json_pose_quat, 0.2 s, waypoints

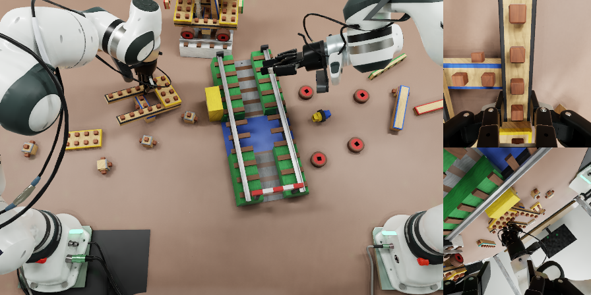R 466 -100 220, 0 93 -37, -81 21 54, 50. L 506 301 38, -14 22 -97, 86 52 0, 32. Camera -93 19 1035, 35 1 -94, 0 -100 -1
{"right": {"position": [0.466, -0.100, 0.220], "rotation": [0.257, -0.377, 0.735, 0.502], "gripper": 0.050}, "left": {"position": [0.506, 0.301, 0.038], "rotation": [0.116, -0.488, -0.863, -0.063], "gripper": 0.032}}

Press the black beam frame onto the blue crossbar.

{"left": {"position": [0.509, 0.300, 0.039], "rotation": [0.111, -0.487, -0.863, -0.068], "gripper": 0.000}}
